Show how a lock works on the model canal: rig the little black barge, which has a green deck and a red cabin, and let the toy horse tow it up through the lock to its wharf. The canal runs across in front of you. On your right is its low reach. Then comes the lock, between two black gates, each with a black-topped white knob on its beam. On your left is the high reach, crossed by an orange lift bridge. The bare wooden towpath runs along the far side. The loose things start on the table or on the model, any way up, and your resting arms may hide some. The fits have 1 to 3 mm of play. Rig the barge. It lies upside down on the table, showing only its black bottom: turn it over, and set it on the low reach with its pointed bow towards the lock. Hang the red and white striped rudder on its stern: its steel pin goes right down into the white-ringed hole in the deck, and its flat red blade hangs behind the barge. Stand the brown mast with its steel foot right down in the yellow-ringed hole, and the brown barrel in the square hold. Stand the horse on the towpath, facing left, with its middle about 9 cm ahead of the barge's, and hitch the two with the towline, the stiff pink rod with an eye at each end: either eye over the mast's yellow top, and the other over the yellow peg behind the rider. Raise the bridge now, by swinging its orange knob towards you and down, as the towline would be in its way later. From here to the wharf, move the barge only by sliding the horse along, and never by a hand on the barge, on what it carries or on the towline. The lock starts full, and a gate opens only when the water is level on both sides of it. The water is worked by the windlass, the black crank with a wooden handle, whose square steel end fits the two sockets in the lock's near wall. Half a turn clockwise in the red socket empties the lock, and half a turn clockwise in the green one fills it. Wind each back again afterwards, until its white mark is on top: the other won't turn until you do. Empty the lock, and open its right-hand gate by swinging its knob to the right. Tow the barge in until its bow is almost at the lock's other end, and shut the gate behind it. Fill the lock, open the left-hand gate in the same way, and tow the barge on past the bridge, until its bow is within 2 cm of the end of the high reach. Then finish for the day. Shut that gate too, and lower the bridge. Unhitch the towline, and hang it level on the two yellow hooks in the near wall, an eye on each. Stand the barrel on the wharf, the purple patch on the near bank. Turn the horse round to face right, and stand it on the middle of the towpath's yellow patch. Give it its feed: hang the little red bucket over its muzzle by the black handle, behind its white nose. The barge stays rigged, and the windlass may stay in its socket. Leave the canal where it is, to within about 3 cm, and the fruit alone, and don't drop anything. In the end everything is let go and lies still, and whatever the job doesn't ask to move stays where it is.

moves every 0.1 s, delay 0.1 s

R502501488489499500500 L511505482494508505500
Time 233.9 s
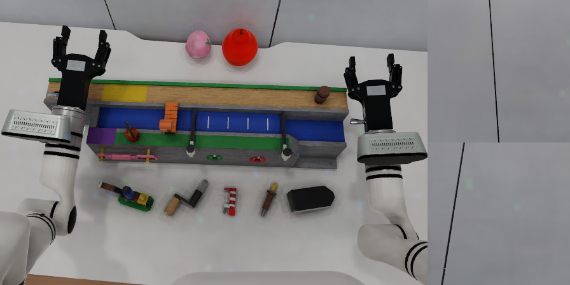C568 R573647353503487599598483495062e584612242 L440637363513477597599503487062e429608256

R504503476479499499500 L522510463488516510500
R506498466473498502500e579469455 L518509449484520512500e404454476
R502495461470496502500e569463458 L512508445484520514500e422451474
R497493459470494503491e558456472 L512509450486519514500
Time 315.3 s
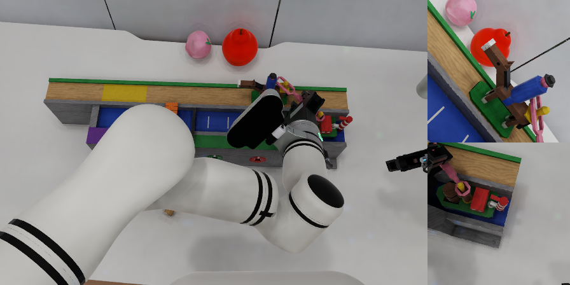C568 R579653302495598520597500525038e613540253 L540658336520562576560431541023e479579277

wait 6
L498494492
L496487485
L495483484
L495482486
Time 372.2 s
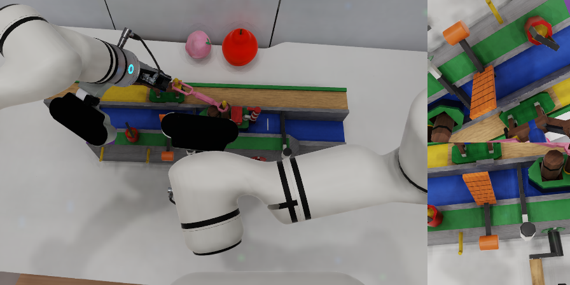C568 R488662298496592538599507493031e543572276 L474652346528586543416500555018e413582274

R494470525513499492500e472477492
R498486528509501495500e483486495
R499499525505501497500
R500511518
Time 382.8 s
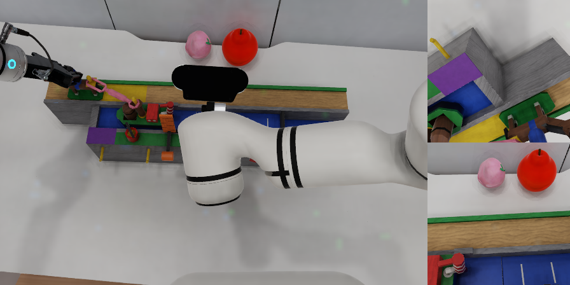C568 R499662324503587550600500494015e545569278 L432652348529586541418501557018e397576262

L495499501
L495499501
L494499502
L493499502
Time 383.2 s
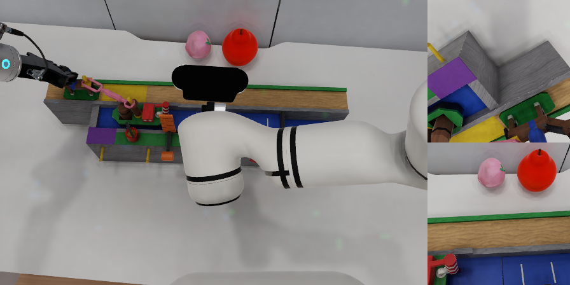C568 R499662324503587550600500494015e545569278 L430652348529586541417501556018e397575262

L493499502
L496499502
hold
hold
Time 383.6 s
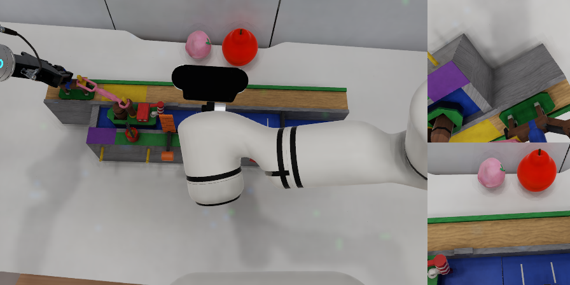C568 R499662324503587550600500494015e545569278 L428652349529586541417501556018e397575262

hold
L500499501
L499498501
L497498501
L497498502
L500498502
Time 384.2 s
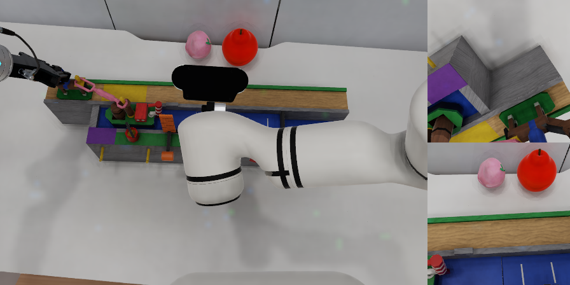C568 R499662324503587550600500494015e545569278 L426652349528587541417500556018e397575262

L502498502
L502498501
L502498501
L502498501
L502498502
L502498501
L502499501
L502499501
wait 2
L499500501
L498500501
L497500501
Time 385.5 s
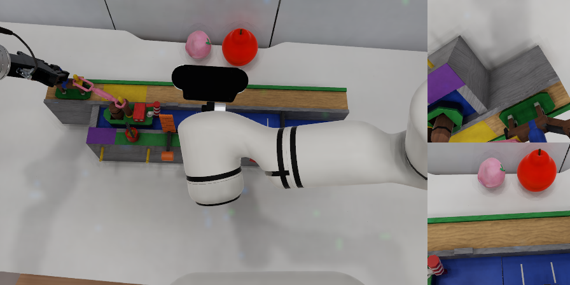C568 R499662324503587550600500494015e545569278 L426651349529586542417500556018e397575262

L498500500
hold
hold
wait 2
L500501500500500500514
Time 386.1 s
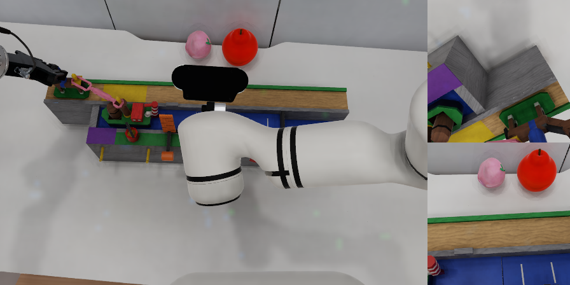C568 R499662324503587550600500494015e545569278 L426651349529586542417500556018e397575262

L500501500500500500507
hold
hold
hold
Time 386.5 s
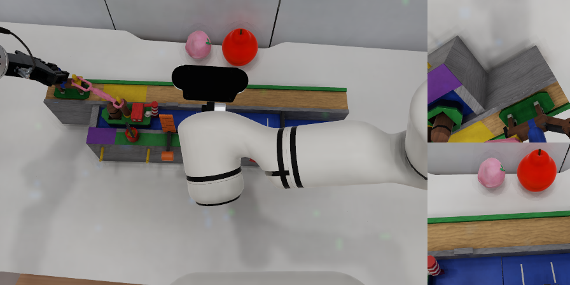C568 R499662324503587550600500494015e545569278 L426651349529586542417500556025e397575262

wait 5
R498500493
R497500486
R494500482
R491500482
